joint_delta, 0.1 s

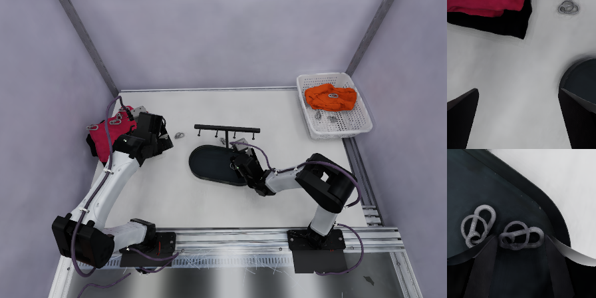R joints 50 100 38 23 32 8, 312 -65 29, 83 17 -53, 33 -92 21, 48. L joints -17 68 64 -50 -26 -34, 289 275 205, 64 26 -72, 42 -91 5, 84. Camera -177 13 955, 52 1 -86, -1 -100 -2

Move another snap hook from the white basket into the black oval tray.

R500497501506515507457
